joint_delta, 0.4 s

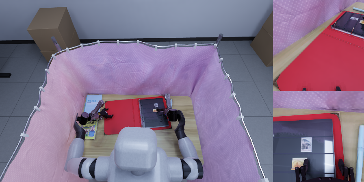R joints 14 20 -17 -92 47 57 -22, 533 -195 23, 62 15 -77, 10 -99 -12, 71. L joints -12 37 10 -74 -8 18 -54, 505 263 17, 51 -60 -62, -76 -65 0, 71. Camera -123 -12 1240, 57 3 -82, 1 -100 -3

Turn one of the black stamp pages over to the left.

R502492488492532498463500 L498494505506503497504500
